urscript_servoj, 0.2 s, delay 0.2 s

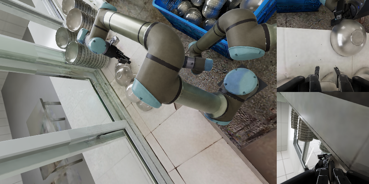R joints 147 -4 53 -256 -106 -24, 419 483 4, 70 57 43, -52 82 -25, 6. L joints 108 -64 69 -78 -84 -72, 511 614 121, -33 0 -94, -94 0 33, 30. Camera -61 319 879, 40 40 -83, -54 -63 -56
servoj([2.5693, -0.0784, 0.9250, -4.4704, -1.8569, -0.4148]) # right
rq_move(236) # right
servoj([1.8898, -1.1134, 1.2052, -1.3592, -1.4703, -1.2547]) # left
rq_move(166) # left

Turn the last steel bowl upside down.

servoj([2.5683, -0.0735, 0.9292, -4.4794, -1.8561, -0.4143]) # right
rq_move(196) # right
rq_move(167) # left
